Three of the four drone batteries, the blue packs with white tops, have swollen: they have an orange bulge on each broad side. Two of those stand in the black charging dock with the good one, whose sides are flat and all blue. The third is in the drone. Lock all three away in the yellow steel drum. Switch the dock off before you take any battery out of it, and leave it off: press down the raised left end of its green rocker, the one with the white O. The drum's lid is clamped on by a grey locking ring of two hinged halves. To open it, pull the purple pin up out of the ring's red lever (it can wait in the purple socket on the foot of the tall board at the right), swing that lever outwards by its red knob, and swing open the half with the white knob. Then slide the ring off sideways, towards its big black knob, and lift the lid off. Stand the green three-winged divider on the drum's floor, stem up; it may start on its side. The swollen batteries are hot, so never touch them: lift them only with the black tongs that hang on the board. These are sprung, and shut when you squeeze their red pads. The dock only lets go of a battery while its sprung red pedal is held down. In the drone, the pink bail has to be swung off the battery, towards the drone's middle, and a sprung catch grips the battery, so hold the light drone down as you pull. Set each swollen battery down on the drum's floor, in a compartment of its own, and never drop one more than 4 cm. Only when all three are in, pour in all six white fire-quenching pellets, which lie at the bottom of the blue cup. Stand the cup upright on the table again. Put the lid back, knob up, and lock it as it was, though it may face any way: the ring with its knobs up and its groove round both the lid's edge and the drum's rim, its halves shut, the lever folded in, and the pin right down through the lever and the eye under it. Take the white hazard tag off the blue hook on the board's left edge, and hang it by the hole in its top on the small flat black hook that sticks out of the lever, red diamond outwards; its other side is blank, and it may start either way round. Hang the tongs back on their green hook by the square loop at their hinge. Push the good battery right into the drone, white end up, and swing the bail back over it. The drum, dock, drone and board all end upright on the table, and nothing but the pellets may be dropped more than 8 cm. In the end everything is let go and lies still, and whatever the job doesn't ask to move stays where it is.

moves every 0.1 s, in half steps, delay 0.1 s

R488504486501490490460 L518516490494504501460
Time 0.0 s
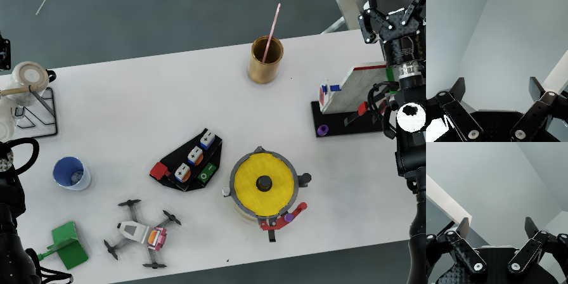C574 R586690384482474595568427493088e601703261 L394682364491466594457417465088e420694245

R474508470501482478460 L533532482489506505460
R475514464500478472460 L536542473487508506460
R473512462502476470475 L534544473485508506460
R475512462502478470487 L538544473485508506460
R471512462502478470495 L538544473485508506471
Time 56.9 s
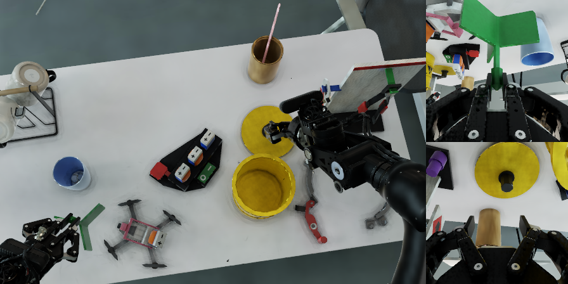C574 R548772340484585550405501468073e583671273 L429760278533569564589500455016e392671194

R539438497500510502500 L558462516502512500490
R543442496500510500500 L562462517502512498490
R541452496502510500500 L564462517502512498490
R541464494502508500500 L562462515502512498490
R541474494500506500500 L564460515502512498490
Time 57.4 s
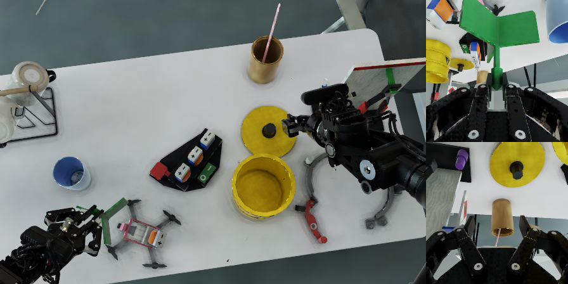C574 R557759338487585551403500476073e592661269 L444752281539569561584500445016e392672196

R541476496500506498500 L564462515502512498490
R541482494500506500500 L566462518502512498490
R541486494500506500500 L564464515502512500490
R546490492 L568466516502514498490
R544492492502504500500 L570468516502514498490
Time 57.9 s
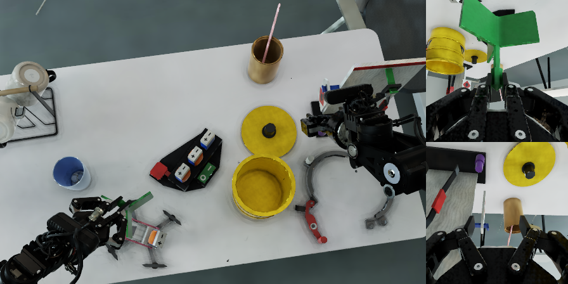C574 R567754336490585552402500481073e599657265 L459743284545569556578500437016e392675203

R546498490500506500500 L570472516502512498490
R544500492 L575474515502512498490
R544502492500504500500 L575478515500514498490
R544506492500506500500 L577480515500514498490
R542510492 L574486519502512498490
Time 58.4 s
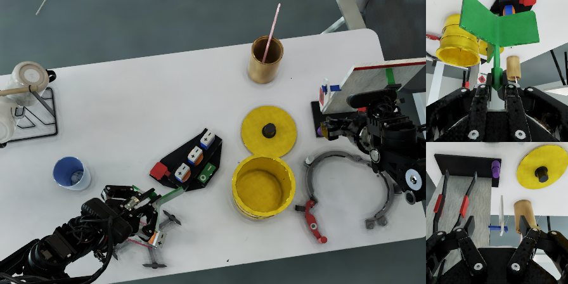C574 R578754334492585552401500484073e605656261 L476738288551569551571500430016e395681215

R542512490500504500500e529512484 L577490515502514498490
R542514490e526514486 L575496513500514498490
R540516490500504500500 L575498515500512498490
R535516493 L575502515500512498490
R531514494500504500500 L577502513500514498490
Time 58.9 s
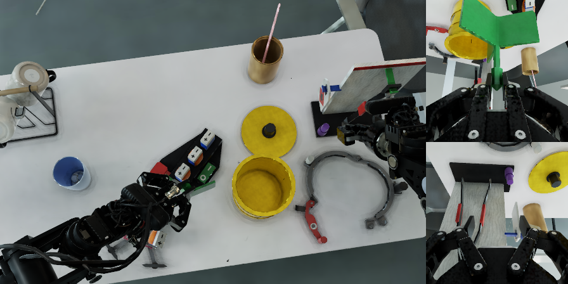C574 R588757331493585552401500486073e610658258 L493737292556569546563500423016e403687230

R529514496 L575502513500514500490
R525512497 L575502511500512500490
R523512497 L575504511502512498490
R521512497500504500500 L575504513502514498490e552494546
R519510497 L571502512500512498490e552488544
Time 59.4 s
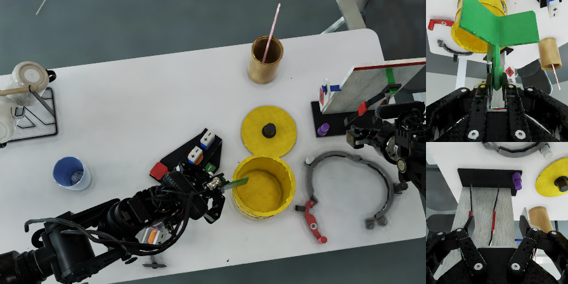C574 R593761330494585552401500488073e612660257 L511739295561569540555500416016e415690242

R516508498 L567498514500512500490
R514508498 L559500509500510500490
R512508498 L551502507502508500490
R512508498 L542502506500508498490
R512506500 L536500505500506498490
